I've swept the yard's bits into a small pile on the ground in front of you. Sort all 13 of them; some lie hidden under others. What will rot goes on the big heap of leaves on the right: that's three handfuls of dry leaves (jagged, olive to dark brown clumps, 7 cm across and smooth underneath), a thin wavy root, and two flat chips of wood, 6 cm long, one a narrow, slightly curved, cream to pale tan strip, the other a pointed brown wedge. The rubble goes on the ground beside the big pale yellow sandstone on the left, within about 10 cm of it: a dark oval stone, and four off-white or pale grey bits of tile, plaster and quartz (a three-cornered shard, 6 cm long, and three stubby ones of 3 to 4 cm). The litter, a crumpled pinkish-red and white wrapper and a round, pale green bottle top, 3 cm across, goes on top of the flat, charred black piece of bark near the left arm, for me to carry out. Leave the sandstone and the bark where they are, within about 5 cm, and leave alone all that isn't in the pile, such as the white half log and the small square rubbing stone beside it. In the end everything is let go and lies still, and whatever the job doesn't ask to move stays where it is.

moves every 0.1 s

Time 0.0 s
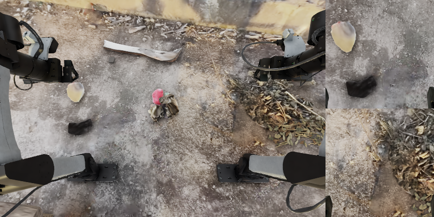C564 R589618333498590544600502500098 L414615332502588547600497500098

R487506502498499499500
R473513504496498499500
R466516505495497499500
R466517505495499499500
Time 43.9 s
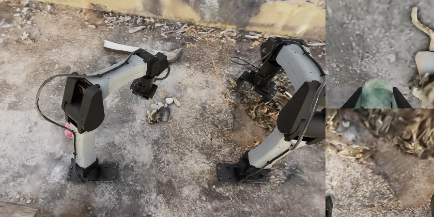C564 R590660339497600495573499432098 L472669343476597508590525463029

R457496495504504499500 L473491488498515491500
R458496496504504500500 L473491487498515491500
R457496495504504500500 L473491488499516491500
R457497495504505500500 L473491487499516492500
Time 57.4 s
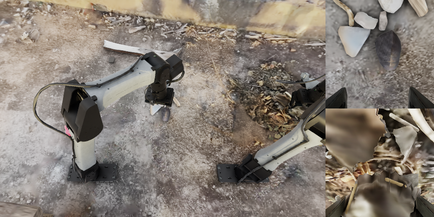C564 R646669327501600500600499491065 L496662329503600501598497478061

R505522500 L507511500498494504500
R505520500 L508511501499494504500
R504520500 L508512500499495504500
R503520500 L506512500499495504500
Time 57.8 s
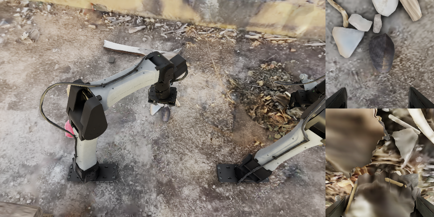C564 R646670327501600501600499491065 L499662330503600501598497482061

R503520499498499502500 L505512500499495504500
R503521499498499503500 L505512501499495504500
R503519499498499503500 L503512500499496504500
R503517499498500503500 L502512499499498504500
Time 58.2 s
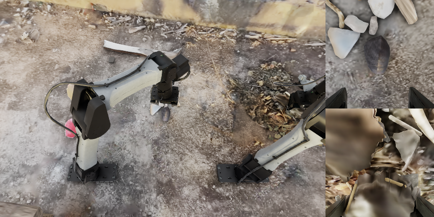C564 R646672328501600501600499492065 L501662330503600501599497485061

R502516498498500503500 L499511499499498504500
R502515498498500503500 L499511499499499504500
R501515498498500503500 L499511500499499504500
R502515498498500503500 L499511500499499504500
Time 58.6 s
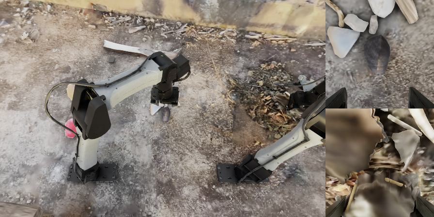C564 R647673327501600500600499492065 L501663330502600500599498486061

R501513499498500502500 L499510500499499504500
R500508500 L499506500499499503500
R500502501 L499502501
L499500501
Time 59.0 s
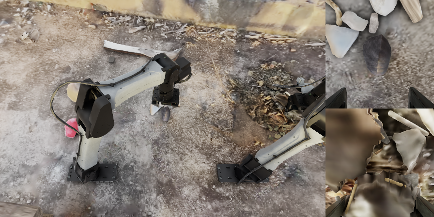C564 R647676327499600499600501491065 L502665329500600499599499487061

L498500501
L498500501
hold
hold
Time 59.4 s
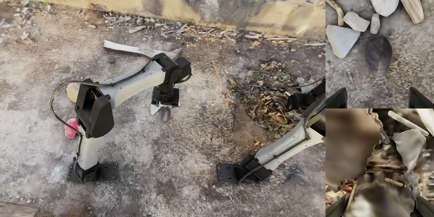C564 R647676327499600499600501491065 L501665330500600499599500487061

hold
hold
R500499500500499500534 L500515501
R500499500500500500534 L500530501
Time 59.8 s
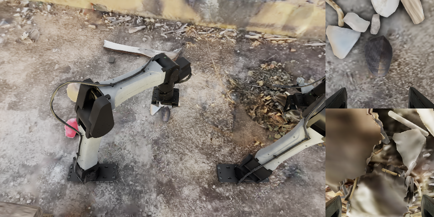C564 R647676327499600499600501492088 L501667329499600499599501487061

R500499500500500500519 L500536501
L501540502501500499500
L504540505503500498500
R500495500 L504537505503500498500
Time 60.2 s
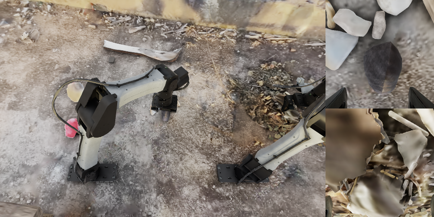C564 R647676327499600499600501492098 L500678328497600498599502487061

R500491500 L505531506502500498500
R500476500 L506521505502500497500
R500465500 L504514504502500497500
R500460500 L502511502
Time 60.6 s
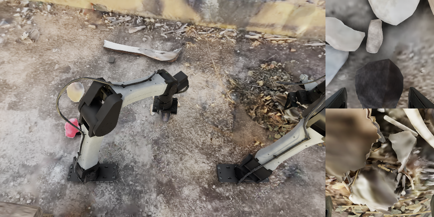C564 R648670328500600499600500492098 L501684330499600500599501487061

R497471497 L501508501
R495475495 L501506501500500499494
R494478494 L500505500500500500494
R496476496 L499505499500500500488
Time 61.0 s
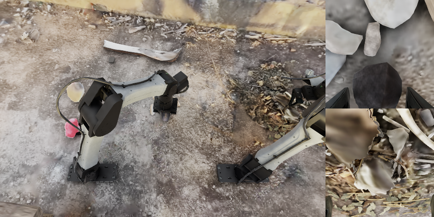C564 R648663328499600499600501492098 L501684330500600500599500487054

R497478497 L499505500500500500488
R496481497 L499505500500500500488
R496483497 L499505499500500500488
R497484498 L498504499499500501488
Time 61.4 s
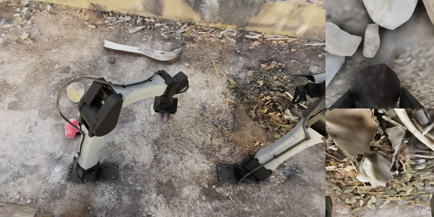C564 R648659328499600499600501492098 L501684330500600501599500487044

R498485497 L498504499499500500494
R498485498 L498504499499500500494
R498488498 L498504499499500500494
R498492498 L499504498499501501504
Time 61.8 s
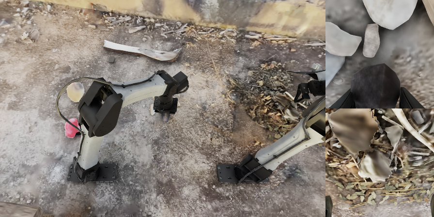C564 R648656328499600499600500492098 L501684330500600501599500487044

R498496498 L499504498
R498496498 L498504499
R499496500 L498504499
R500497500 L498504499
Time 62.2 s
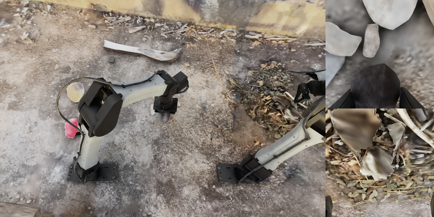C564 R647655327499600498600501492098 L501684330500600501599500487044

R501497500 L498504499
L498504499
L498504499
L498504499
L498504499
L498504499
L498504499
L498504499
R485500502501498500500 L497490499
R470502505501497500500 L496477499
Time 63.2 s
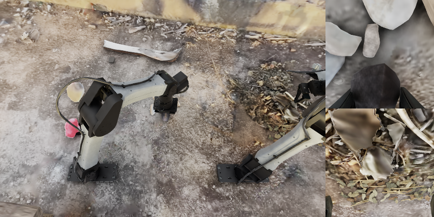C564 R646655327499600498600501492098 L501684330500600501599500487044

R462503505500497500500 L496468500
R457502508501496499495 L487460504
R458503509502497499495 L481455510501500498500
R459506507501498499500 L472454512
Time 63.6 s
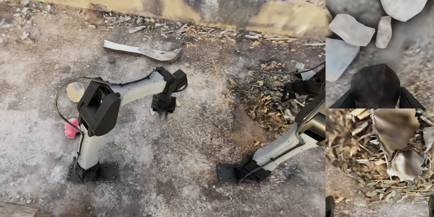C564 R632655329499600498600501499094 L497681330496600497599503487044

R458506508501499499492 L465456516502499497500
R457507508501499499494 L461461516503499496500
R458507507501499500500 L459470513502500497500
R458507506501499500490 L458477512
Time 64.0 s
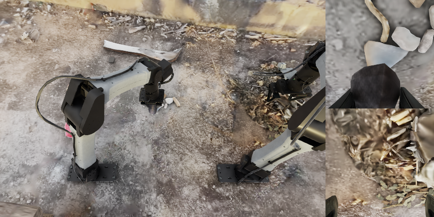C564 R618656331499600498600501504085 L485675335497600497600503491044

R458507506501499500494 L460478514502502497500
R457507506501499500495 L462477514503502497500
R456507507501499500490 L462476516504502496500
R456507507501500500494 L463476517505502496500
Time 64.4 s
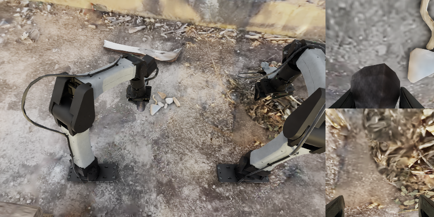C564 R603657333500600498600500510072 L471675339496600495600503493044

R457507506501500500495 L463477517505502496500
R457508505501500500490 L463478518505502496500
R456508505501500500494 L463478518505503496500
R457508505 L463478518505503497500
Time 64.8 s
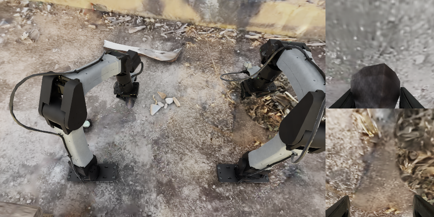C564 R589658335500600499599500515064 L457674344497600494600502495044

R457507505501500500490 L463478518505503497500
R457508504501500500488 L462478517505503497500
R457509504500500500493 L462478517506503497500
R457510504500500500491 L461477518506502498500
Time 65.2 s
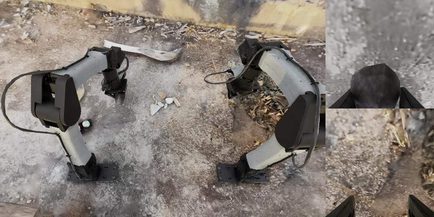C564 R574659337500600500598500519051 L444674348498600494600501497044

R457511505499501500494 L462477518506502498500
R458512507499501500500 L463477520506503498500
R458512509499500500493 L462477522506503498500
R456511511500500500494 L461478522505503499500
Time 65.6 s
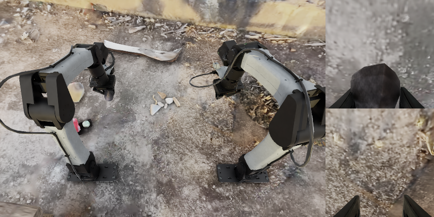C564 R560660338501600500597500523042 L431672353500600497600500498044

R456509511500500500500 L461483520503502499500
R456510511500500500500 L461486518
R456511510500500500500 L460486517
R457511509499500500500 L461484517502502500500
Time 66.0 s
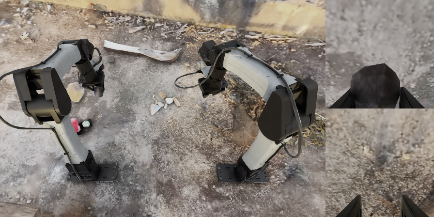C564 R546661340500600500596500527040 L418672358500600497600500500044

R456511508499499500500 L464492516503502500500
R455511508499499500500 L467501514502502500500
R456512505498499499500 L469508513502502499500
R459512504498499499500 L478511514504502500500
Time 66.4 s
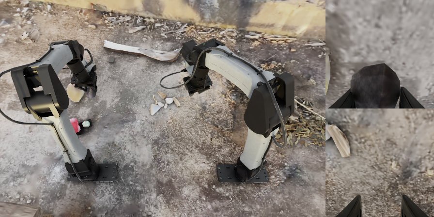C564 R531662344499600502595500531040 L407677359500600493600500501044

R464512503498499499500 L487509515506502500500
R470512501497500498500 L494505514507503500500
R476511501497500498500 L497506510505502500500
R480511500497500498500 L498505508504502500500
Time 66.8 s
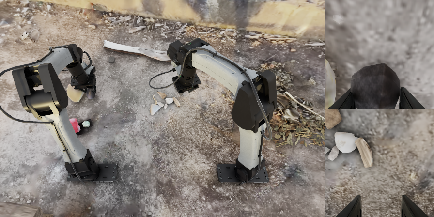C564 R521663345499600502594500534040 L405683361500600496600500500044

R487511498497500498500 L499501508503502499500
R489511498497500498500 L499498508504501499500
R490511498497500498500 L499496508504501500500
R489512499498500498500 L499495507504501500500
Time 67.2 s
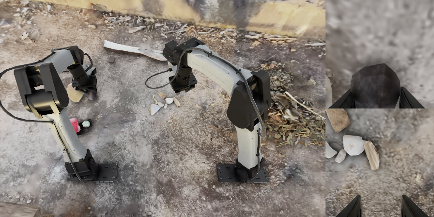C564 R518663346499600502594500534040 L405685361500600495600500499044

R488512499498500498500 L499496507504501499500
R488512499498500498500 L499497506503501499500
R488512500 L499499505503501499500
R492512499498500498500 L499499505503501499500
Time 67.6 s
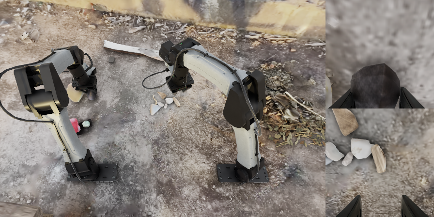C564 R515663346499600502594500535040 L405685361500600495600500499044

R495512498497500498500 L499499505503501499500
R497511498497501498500 L499499505503501499500
R497511498498501498500 L500499505503501499500
R497512498498501498500 L499499505503501499500
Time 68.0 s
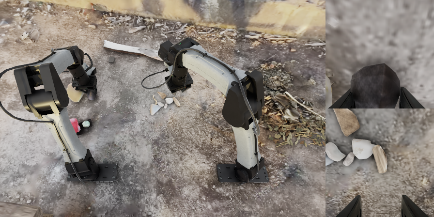C564 R515663346499600502594500535040 L405685361500600496600500499044

R497512498 L499499505503501499500
R498511498 L499499505
R499508499 L499499505
R500503500 L499499505
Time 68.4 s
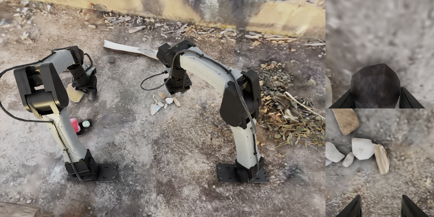C564 R514666345501600500594499534040 L405685361500600496600500499044

L499499505
L499499505
L499499505503501499500
L499499505
L499499505
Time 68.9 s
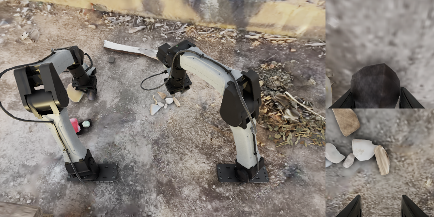C564 R514666345500600500594500534040 L405685361500600496600500499044

L499499505
L499499505
L499499505
L500499505
L499499505
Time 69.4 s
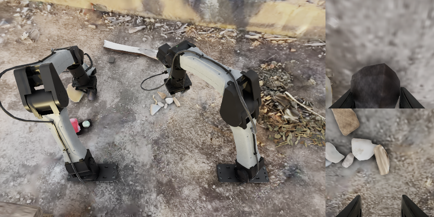C564 R514666345501600500594499534040 L405685361500600496600500499044

R502511501500496500500 L499499505503501499516
R503521501499493500500 L499499505503501499516
R504533501499490500500 L499494506503501499511
R503537505501488501500 L499488505
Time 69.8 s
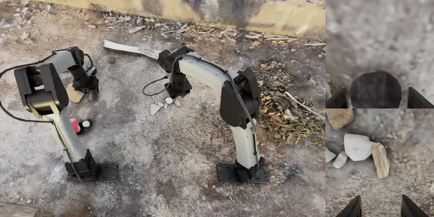C564 R515674343503600497592498539040 L405686361500600497600500498059

R501538507502488502500 L499486504
R499533509502491503500 L499471503
R497527511503494503500 L499459503
R497523510503496503500 L499452503
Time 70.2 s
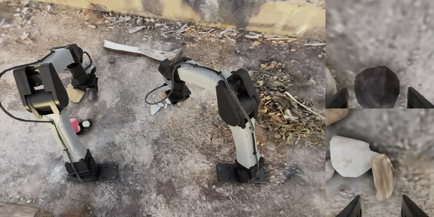C564 R516685343503600498588499547040 L404682363499600497600500498059

R499515508502498502500 L499459500
R500509507 L500461497
R500505507 L500462495
R501504505 L499460497
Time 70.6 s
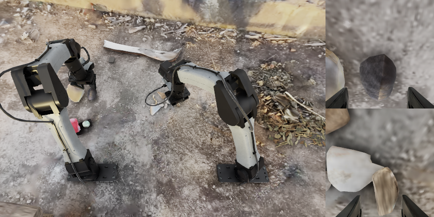C564 R515687344501600499588499547040 L404676363500600496600500498059

R502504504 L499462498
R503504503 L499464498
R503504503 L500465498
R503504502 L500466499503500500500
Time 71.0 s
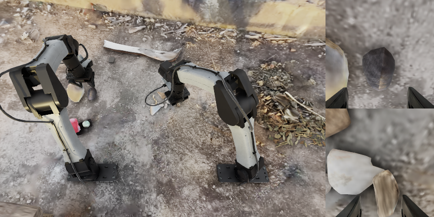C564 R515688345501600500588499548040 L404672362500600495600500498059

R503504502 L500467499503500500500
R503504502 L500467499504500500500
R503503502 L500471498503500500500
R502501501500500500494 L500474498503500500500
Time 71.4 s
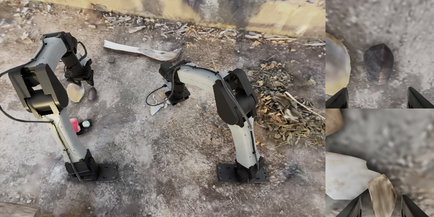C564 R515689345501600499588499548039 L404669362500600495600500498059

R501500500500500500494 L500475499504500500500
R500500500500500500488 L499477499504500500500
R501500500500500500488 L499477499504500500500
R501500500500500500488 L499479500504500500500
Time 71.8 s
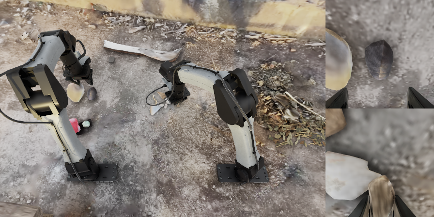C564 R515689345500600499588501548023 L404666362500600497600500498059

R501500500500500500488 L500485501503499500500
R501500500500500499489 L501494500
R501500500500500499490 L501502499
R501500500500500500494 L501504500
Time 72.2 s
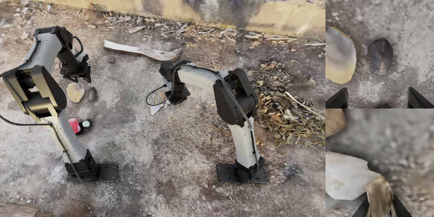C564 R515689345500600499588501548020 L404662362499600499600501498059

R501500500500500499494 L501504500
R501500500500500499494 L501504500
R501500500500500500504 L501504500
L501504500
L500504500
L500504500
L500503500
L500503500
L500503500
L500503500
L500503500
L500503500
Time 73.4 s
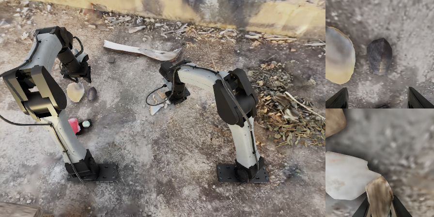C564 R515689345500600499588501548020 L404663362500600499600500498059

L500502500
L500502500
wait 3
R502485500
R504470500
R504463500
R510455503502501501500
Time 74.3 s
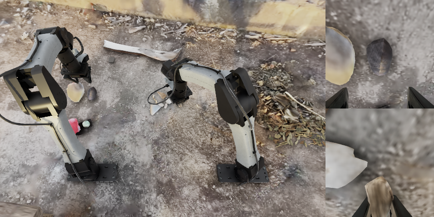C564 R518687344503600495588500547020 L404663362500600498600500498059

R517450505504502502500
R522450505504503503500
R530458506504503503500 L504500500
R534469503503503503500 L507500499
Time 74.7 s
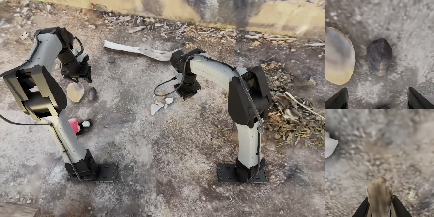C564 R528677346502600496591500542020 L404663362500600498600500499059

R536478500502502502500 L510500499
R537481501502502502500 L522499497
R535481503504502502500 L535497497
R534480505505502502500 L543495496502500500500
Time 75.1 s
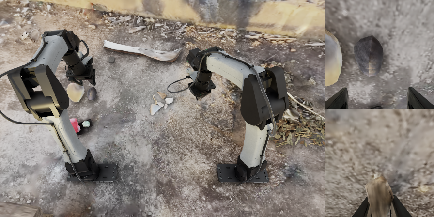C564 R543676345503600494593500537020 L410667361500600494600500499059

R534480507505502503500 L545489496504499500500
R534480509506501503500 L543484497506498500500
R533481509506501503500 L541483497507497500500
R534481508506501502500 L542485497506497500500
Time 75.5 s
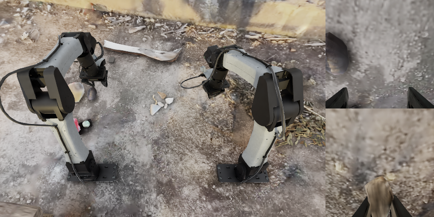C564 R557674346502600493595500531020 L424667359500600495600500498059

R534481508506501502500 L543487496505497500500
R534481508506501502500 L542487496505497500500
R535482508506501502500 L543487495505496499500
R535482508506501502500 L542486495505496499500
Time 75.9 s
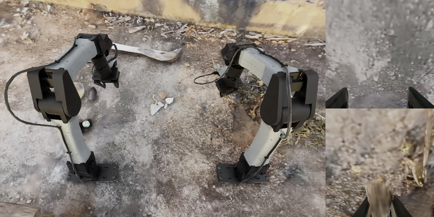C564 R571673347501600494597500526020 L438667357500600495600500499059

R535482508505501501500 L542486495505496499500
R535482508505501501500 L542487495505497499495
R536481508505500501500 L543487495505497499495
R535480510505500501500 L542487496505497499500
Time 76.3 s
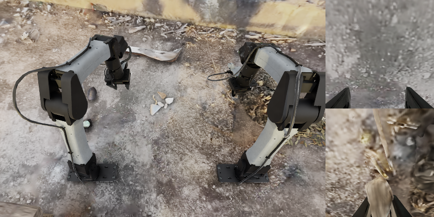C564 R585672347500600494598501521020 L452667355500600496600500501054

R536479511506500501500 L542488497505496499500
R537480513506501500500 L543488499505496499500
R536483511504501500500 L543490499505496499500
R537485511503501500500 L544494498503497499500
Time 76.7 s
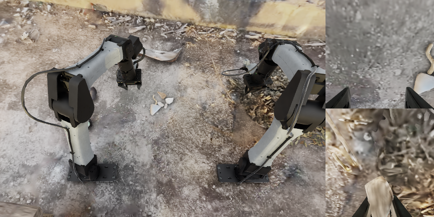C564 R599669349500600497599500516020 L465666354501600500600499502054

R537488511502501501500 L543497497502497499500
R537489510502501501500 L542497497502497500500
R537492509502501501500 L542496495501497500500
R537495509502501501500 L543495494501497500500
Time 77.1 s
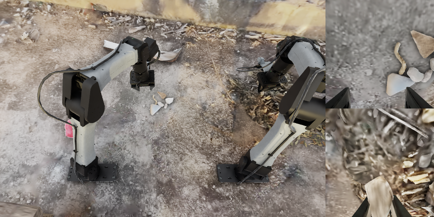C564 R614668350500600497599500510020 L479667353502600501600498503054

R535497509502501500500 L540495493501497500500
R526510510 L540496492501497500500
R516517510 L537496492500497501500
R509521511503498500500 L534496493500497501500
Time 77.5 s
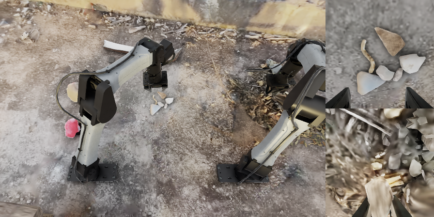C564 R623672349500600496600500508020 L493667352503600502600497505054

R505520511503498500500 L526496493
R503514511503499500500 L519496492
R502508512504499500500 L515495493
R500504511504499500500 L514495494
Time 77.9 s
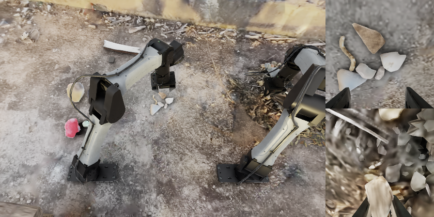C564 R624678350500600496600500508020 L500667351503600502600497507054

R499504510503499500500 L512495494
R498503509 L510496494
R498503509 L509496494
R498503509 L509496494500500501500
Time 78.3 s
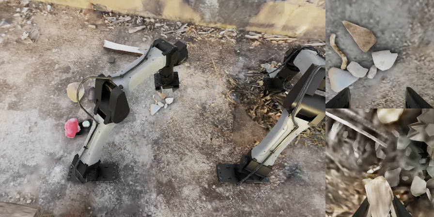C564 R625679350501600497600500508020 L504667350503600501600497507054

R498504508 L510496494
R498504508 L508496495
R497502508 L506496495
R498500508 L503496495
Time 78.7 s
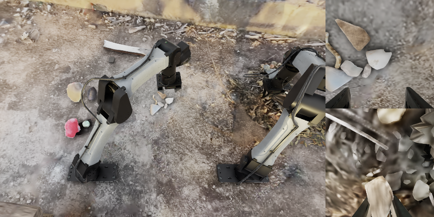C564 R625680350501600497600500508020 L506667350503600501600497508054

R498499508 L501496496
R498499508 L502496497
R498499508 L502496497
R498499508 L502497497
